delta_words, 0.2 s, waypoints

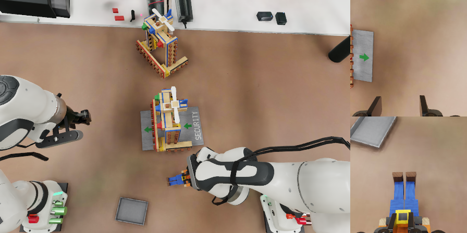R 90 1010 94, -53 84 -10, -19 0 98, 19. L -307 762 255, 9 98 15, -96 13 -23, 51. Camera 1117, 4 93 35, 100 -4 0

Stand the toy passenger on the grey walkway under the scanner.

R left 17 up 8 away 10 cw 8 tipright 4 close 18 L left 34 up 43 near 28 tipnear 4 ccw 3
